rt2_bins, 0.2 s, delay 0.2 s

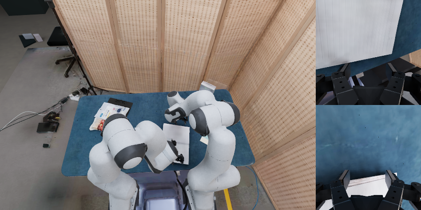R 471 -172 45, -16 -26 -95, -11 -95 28, 60. L 157 -115 48, -20 -45 -87, -6 -88 47, 60. Camera -169 29 1227, 57 -2 -82, -3 -100 0

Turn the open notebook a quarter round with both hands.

0 138 128 125 128 128 126 75 117 128 125 128 129 128 75
